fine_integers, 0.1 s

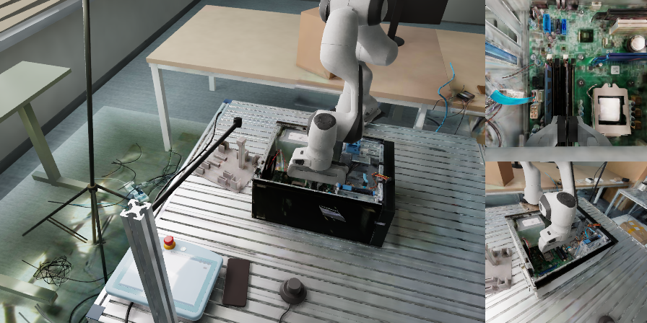R 488 264 50, 0 1 -100, 62 -79 -1, 3. Camera 1258 901 988, -44 -62 -65, -82 58 0
48829,26365,5007,-29610,-10214,18,307

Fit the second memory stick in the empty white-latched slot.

48767,26216,3690,-29551,-10070,-50,0
